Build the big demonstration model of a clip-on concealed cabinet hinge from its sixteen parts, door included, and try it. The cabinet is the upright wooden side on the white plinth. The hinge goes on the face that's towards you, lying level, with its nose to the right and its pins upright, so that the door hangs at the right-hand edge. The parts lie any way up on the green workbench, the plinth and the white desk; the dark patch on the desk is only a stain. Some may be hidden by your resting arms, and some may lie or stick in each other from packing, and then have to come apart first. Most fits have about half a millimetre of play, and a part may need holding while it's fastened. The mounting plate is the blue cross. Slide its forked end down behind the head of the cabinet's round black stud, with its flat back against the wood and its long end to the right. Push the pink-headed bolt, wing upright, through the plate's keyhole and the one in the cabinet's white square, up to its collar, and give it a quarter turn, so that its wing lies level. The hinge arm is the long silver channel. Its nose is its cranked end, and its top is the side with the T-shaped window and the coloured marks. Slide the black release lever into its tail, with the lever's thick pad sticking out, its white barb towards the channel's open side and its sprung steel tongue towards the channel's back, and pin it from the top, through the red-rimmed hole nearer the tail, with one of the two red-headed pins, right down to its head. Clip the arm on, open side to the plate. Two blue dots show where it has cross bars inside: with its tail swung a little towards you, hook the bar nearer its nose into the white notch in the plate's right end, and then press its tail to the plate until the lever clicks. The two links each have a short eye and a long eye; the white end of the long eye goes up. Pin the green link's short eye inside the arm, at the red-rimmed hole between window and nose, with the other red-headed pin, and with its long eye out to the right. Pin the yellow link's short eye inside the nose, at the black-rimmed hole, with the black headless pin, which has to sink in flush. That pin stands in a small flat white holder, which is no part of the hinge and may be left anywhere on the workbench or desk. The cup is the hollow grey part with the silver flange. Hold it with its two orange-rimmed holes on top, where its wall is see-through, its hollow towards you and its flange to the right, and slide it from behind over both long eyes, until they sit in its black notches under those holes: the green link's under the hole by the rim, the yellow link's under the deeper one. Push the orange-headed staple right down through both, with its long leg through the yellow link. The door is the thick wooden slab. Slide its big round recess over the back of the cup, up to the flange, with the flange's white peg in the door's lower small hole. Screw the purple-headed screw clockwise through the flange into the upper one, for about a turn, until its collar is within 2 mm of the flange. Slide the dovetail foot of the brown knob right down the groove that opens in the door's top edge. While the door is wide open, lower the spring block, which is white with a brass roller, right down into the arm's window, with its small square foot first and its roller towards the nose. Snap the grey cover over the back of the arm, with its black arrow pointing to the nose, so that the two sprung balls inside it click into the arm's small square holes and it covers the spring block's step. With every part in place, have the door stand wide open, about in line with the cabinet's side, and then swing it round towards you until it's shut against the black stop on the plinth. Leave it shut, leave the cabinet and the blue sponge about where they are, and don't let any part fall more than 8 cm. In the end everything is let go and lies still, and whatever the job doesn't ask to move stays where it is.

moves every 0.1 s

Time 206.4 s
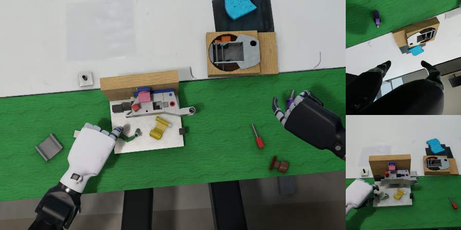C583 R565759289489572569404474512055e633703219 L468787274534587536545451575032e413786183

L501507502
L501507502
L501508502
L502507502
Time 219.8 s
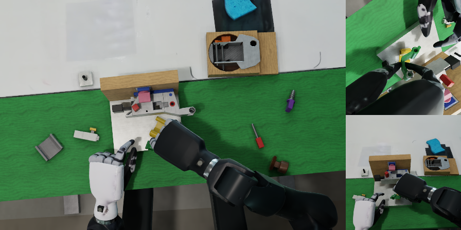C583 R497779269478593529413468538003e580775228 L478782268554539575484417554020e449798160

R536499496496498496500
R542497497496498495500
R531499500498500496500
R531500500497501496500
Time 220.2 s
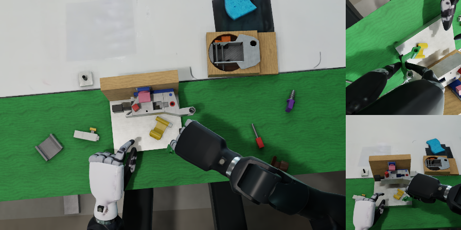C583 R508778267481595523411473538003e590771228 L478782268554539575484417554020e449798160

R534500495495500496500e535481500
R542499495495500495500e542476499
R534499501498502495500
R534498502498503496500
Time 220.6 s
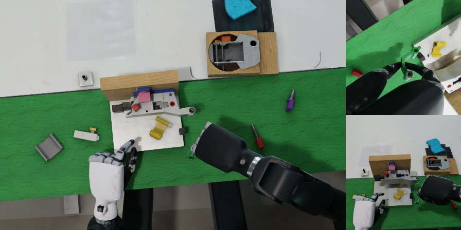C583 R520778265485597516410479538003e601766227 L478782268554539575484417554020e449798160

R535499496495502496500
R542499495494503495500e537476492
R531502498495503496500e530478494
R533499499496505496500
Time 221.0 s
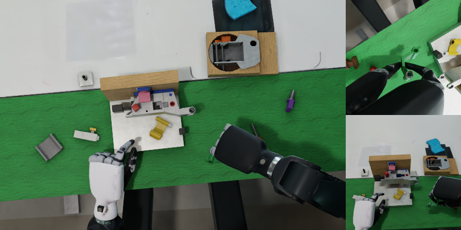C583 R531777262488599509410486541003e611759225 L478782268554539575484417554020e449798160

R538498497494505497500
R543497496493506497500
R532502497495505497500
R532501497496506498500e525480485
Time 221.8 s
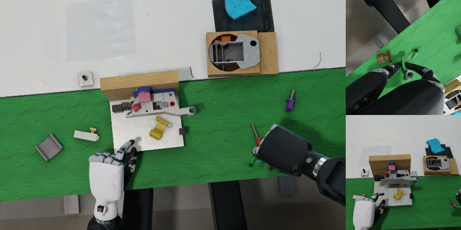C583 R553774259490599497416493555003e628747214 L478782268554539575484417554021e449798160

R524499499497507500500
R522500498497506500500
R519501498497505500500
R516500499497505500500
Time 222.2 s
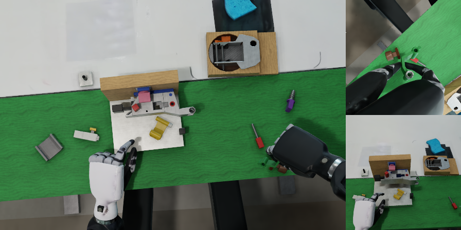C583 R560773259488599494421494560003e632744209 L478782268554539575484417554021e449798160

R513500499498504500500
R510500499498503501500
R510500499498503501500
R510500499498503500500
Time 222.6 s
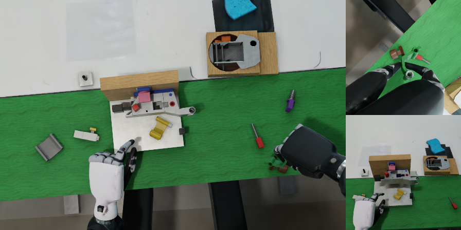C583 R564772259487599492423495564003e634742206 L478782268554539575484417554021e449798160

R509500499
R506500500
R503500500
hold
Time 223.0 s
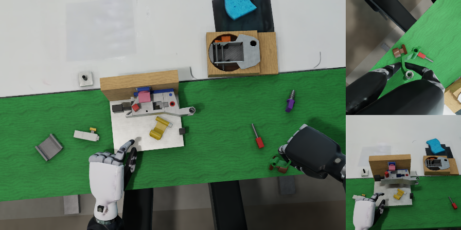C583 R566772258487599492424496565003e635742205 L478782268554539575484417554021e449798160

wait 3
R497500505499504506500
R494499508498507511500
R495501507497507510500
R496503505496506508500
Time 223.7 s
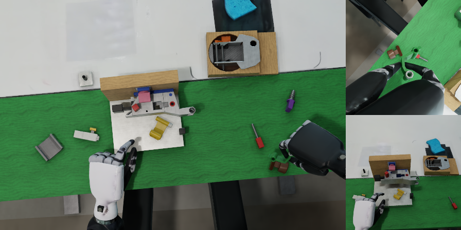C583 R564771261476597492429489570003e635743204 L478782268554539575484417554021e449798160

R498502507497507507500
R498501508498507506500
R498501507498506506500
R498500507498506506500
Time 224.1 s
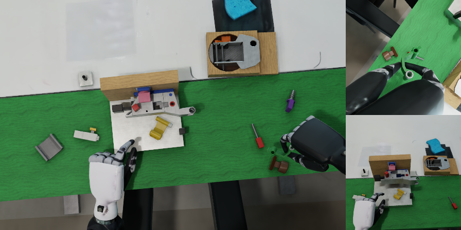C583 R564771264468594492436485575003e634746203 L478782268554539575484417554021e449798160

R499501504498504504500
R499502501
hold
hold
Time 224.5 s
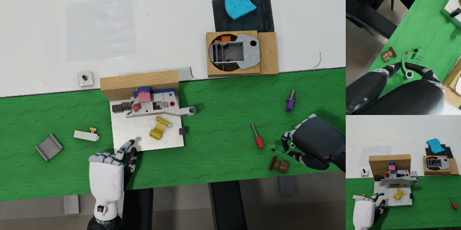C583 R564771265465593492438484577003e634747203 L478782268554539575484417554021e449798160

hold
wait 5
R505494513
R509489522
R510486526
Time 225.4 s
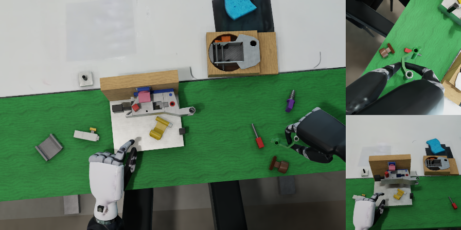C583 R566770269464593490440485578003e633746205 L478782268554539575484417554021e449798160

R505488517
R504490514
R504492512
R505492513
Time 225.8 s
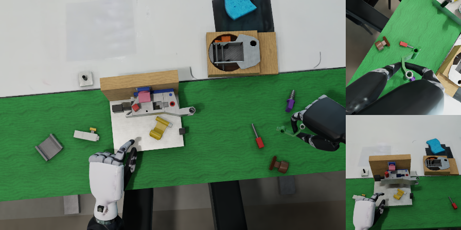C583 R569766275464593491440484578003e632744209 L478782268554539575484417554021e449798160

R503493511
R502495508
R502495507
R502495506
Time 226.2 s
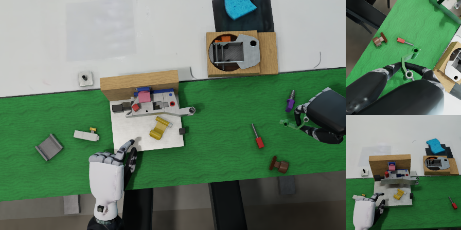C583 R570765278464593492440484578003e632743211 L478782268554539575484417554021e449798160

R502495507
R501496506
R500497504
R499498501
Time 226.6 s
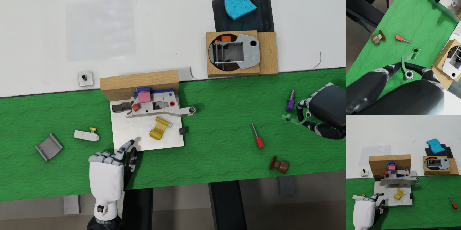C583 R571764280464593492440484579003e631742213 L478782268554539575484417554021e449798160

hold
hold
hold
hold
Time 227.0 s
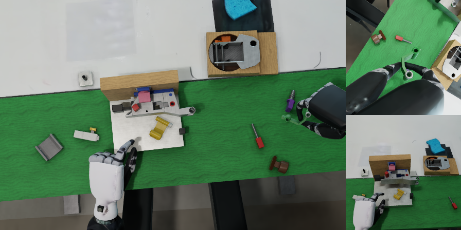C583 R571763280465593492439484578003e631742213 L478782268554539575484417554021e449798160

hold
hold
L516489496500507504500
L531479491500514508500
L537472487501517511500
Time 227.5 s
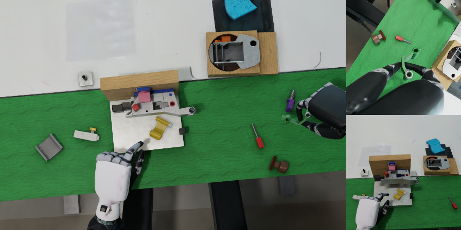C583 R571763280465593492439484578003e631742213 L485779266559544568495418557021e446798161

L535473487501516511500
L523481491502510508500
L524485490502510509500
L529489487500513513500
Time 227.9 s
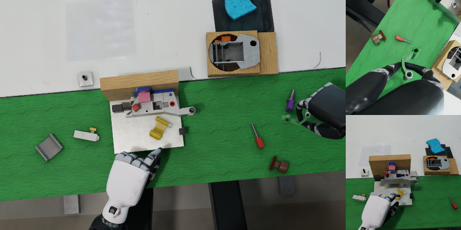C583 R571763280465593492439484578003e631742213 L495774262562553557516420558021e442798166

L521489490501510509500
L520490490502509509500
L525497487500510513500
L531498484500512516500
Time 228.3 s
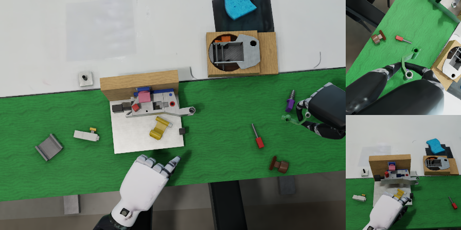C583 R571763280465593492439484578003e631742213 L504773257560564548536425555021e439798172

L530500485500511517500
L528504489501510518500
L527506491501509518500
L527510495502507518500
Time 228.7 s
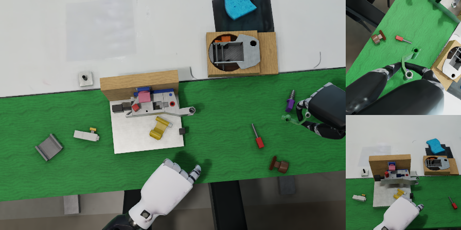C583 R571763280465593492439484578003e631742213 L513778253546579541560439551021e440797182

L528511498502506518500
L530514501502505519500e514496535
L531516505503505519500e515494538
L532516507505504519500
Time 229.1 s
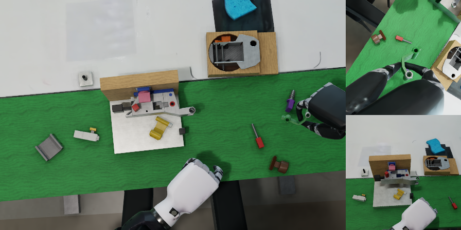C583 R571763280465593492439484578003e631742213 L523785254525588541577456546021e446796193

L532516510506503519500
L534515509507503518500e525491533
L534514511509503518500e525488534
L534511512511503517500
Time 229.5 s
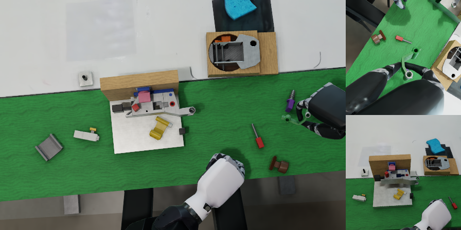C583 R571763280465593492439484578003e631742213 L534792259504587550587473541021e455793204

L534509512511502517500
L534506510512502516500
L533504510513503515500e527484527
L522501505508503509500e514486524
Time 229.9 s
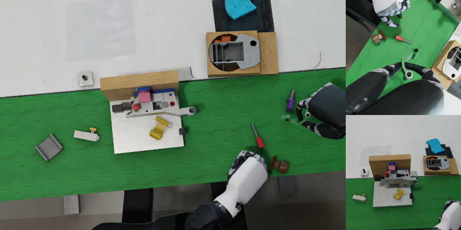C583 R571763280465593492439484578003e631742213 L546796262488578561592486536021e465789211

L518497507509502508500
L517496508511501508500
L518499506510501508500
L514498502506502504500
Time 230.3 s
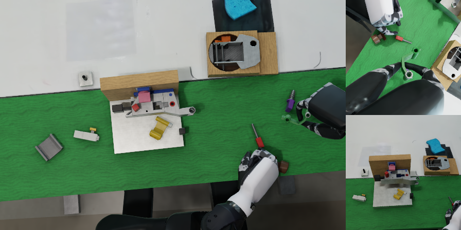C583 R571763280465593492439484578003e631742213 L551796265481569570594492533021e470785216

L511497502505501503500e508491512
L509496503506501504500e507490512
L510496504506501504500
L510496503506501503500
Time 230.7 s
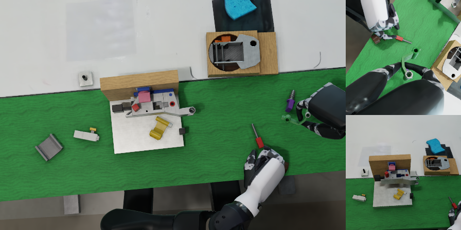C583 R571763280465593492439484578003e631742213 L554795266479563575594494532021e473783219

L509497502505501503500
L509498502505501504500
L508497502505501503500
L506498501503501501500
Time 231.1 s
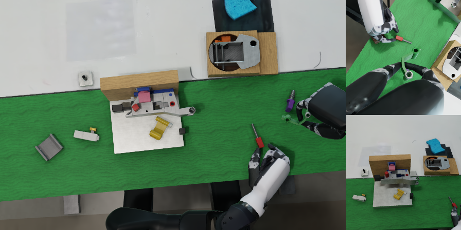C583 R571763280465593492439484578003e631742213 L556795267476558578595496532021e476782220

L503498500e501496505
L502498500e501496505
L502498499
hold
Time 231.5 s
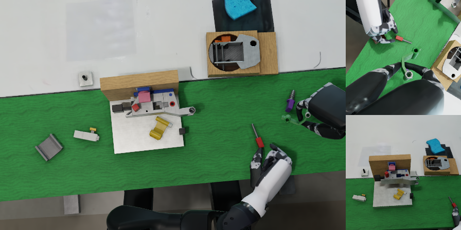C583 R571763280465593492439484578003e631742213 L557794267477557579595496531021e476781221

hold
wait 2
L500502501500502500500
L499505502500503500500
L498507503500504500500
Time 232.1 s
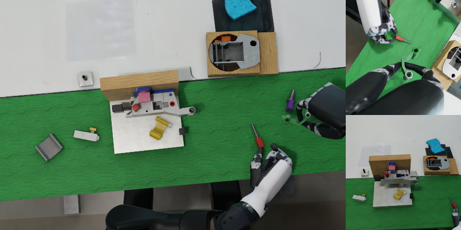C583 R571763280465593492439484578003e631742213 L557795267480557579596495528021e475781221

L497508504500504501500
L498504503
L499501502
hold
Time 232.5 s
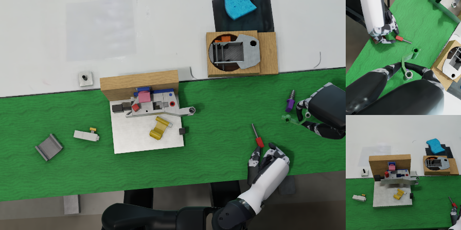C583 R571763280465593492439484578003e631742213 L557797268481557580597496526021e473781222

hold
L500503501
L499506502
L498506502
L498507502
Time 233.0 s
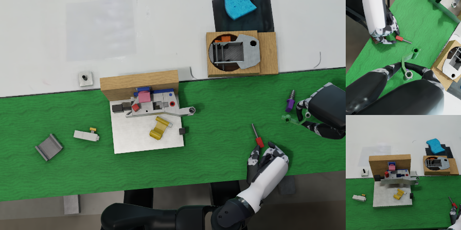C583 R571763280465593492439484578003e631742213 L557798269481557580597496525021e473781222

L499507503
L499507502
L498507502
L498507502
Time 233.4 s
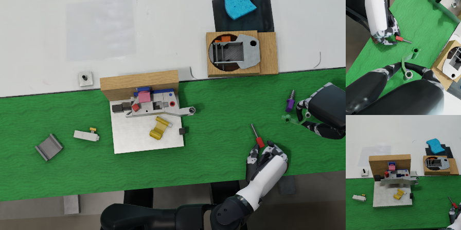C583 R571763280465593492439484578003e631742213 L556800270482557580597496525021e472781222

L498506502
L498504501
hold
hold
hold
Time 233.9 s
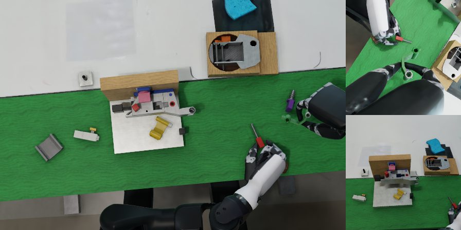C583 R571763280465593492439484578003e631742213 L556801270481557580597496525021e472781221

L500501500500500500475
L500501500500500500475
L500501500500500500493
L500501500500500500493
L500501500500500500493
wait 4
L500492500
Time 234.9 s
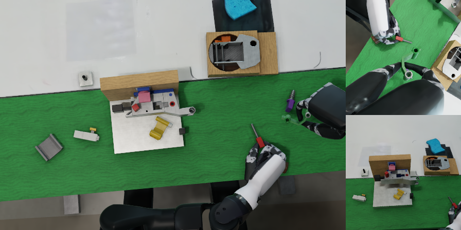C583 R571763280465593492439484578003e631742213 L556801270482557580597496525012e472781222

L500483500
L500476500
L501471501
L501480501
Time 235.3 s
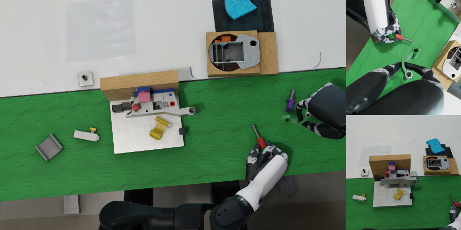C583 R571763280465593492439484578003e631742213 L556795270481557580597497525012e472780223

L501489501
L500496501
L500496501
L500497501
L501497500
L500498500
L500498500
L501498500
L501498500
L501498500
L500498500
L500498500
L500498500
L501498500
L501498500
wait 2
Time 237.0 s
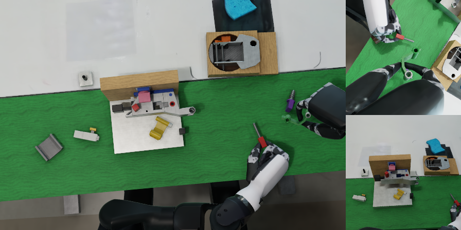C583 R571763280465593492439484578003e631742213 L556794270482557580597496525012e471779224

L488486501497498496493
L476474502494497492493
L461465504491495489493
L452467504489494490493
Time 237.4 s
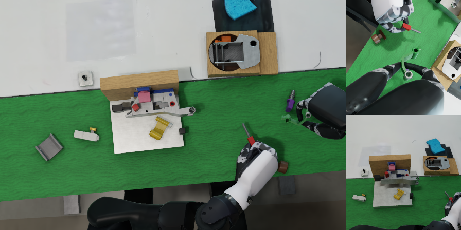C583 R571763280465593492439484578003e631742213 L546785269485568572595490530012e465779226

L453473502490495494493
L458480500491497497493e468489512
L462484499491497498493e470487514
L476488502496498499493
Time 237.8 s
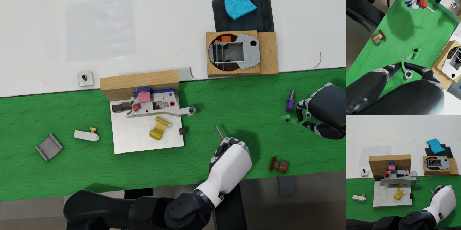C583 R571763280465593492439484578003e631742213 L531778269484578561593491536012e454776230

L475490501496498500493
L469493495492498501493
L462490495492497501493
L474491500496497501493e479485511
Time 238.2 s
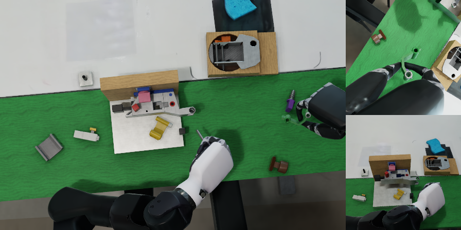C583 R571763280465593492439484578003e631742213 L520776267482584552592495539012e446772232

L475493499496497502493e478482512
L469495497494497504493
L462494496493497504493
L472494501497497503493
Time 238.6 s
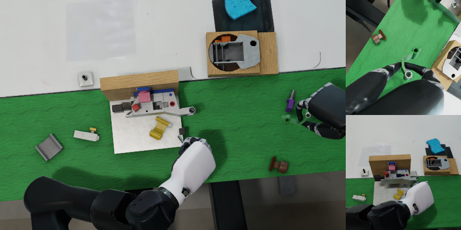C583 R571763280465593492439484578003e631742213 L510775265478588542591502542012e435761238

L471493502498497504493
L468495497495497504493
L460495497494496505493
L473495501497496503493
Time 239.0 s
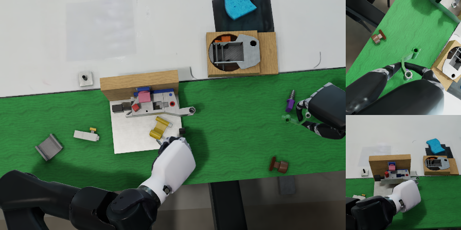C583 R571763280465593492439484578003e631742213 L498774263472590534588510546012e424749241

L473496501497496502493
L468498498494495502493
L460498499493493503493
L474497502497495502493
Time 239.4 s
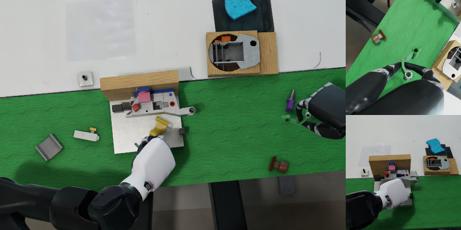C583 R571763280465593491439484578003e631742213 L486774262467591525585518549012e415744238

L474497503497494500493
L469499502494493500493
L460499504493491500493
L473499504497494500493
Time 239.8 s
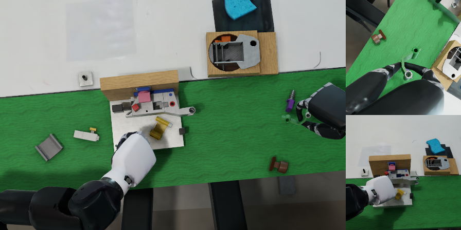C583 R571763280465593491439484578003e631742213 L476773263465592516581522554012e406740233

L472500507497493498493
L468502508495491497493
L458502511495488497493e468485473
L471502508497492498493e479487482
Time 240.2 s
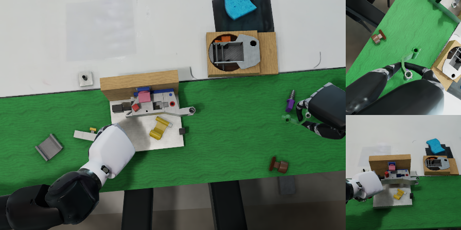C583 R571763280465593491439484578003e631742213 L465773265468594507576522561012e397736226

L471501510498492497493
L469502512498492495493
L460503515498489494493
L470503510498492497493
